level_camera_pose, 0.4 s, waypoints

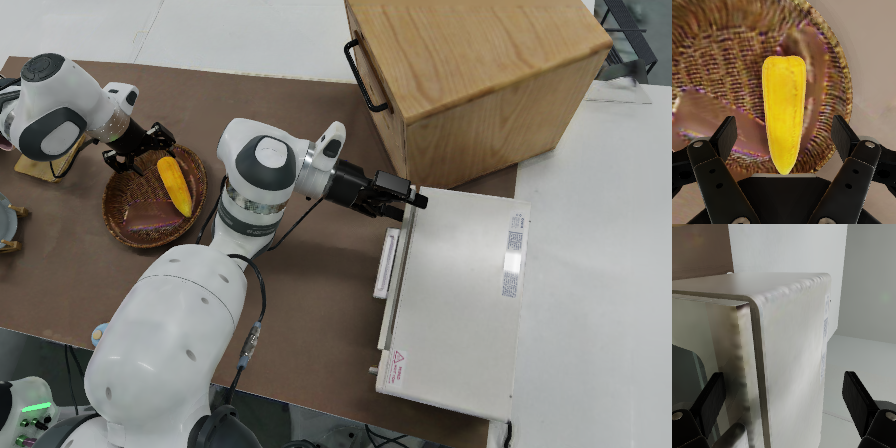R 12 721 297, 85 46 -25, 44 -89 -13, 87. L -579 825 504, 0 100 0, 89 0 46, 84. Camera 925, -16 92 36, 98 18 0
R503680324585546475544411487087 L355706376500600500589500546084

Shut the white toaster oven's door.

R507680325587545479544411490087 L355706376500600500589500546085
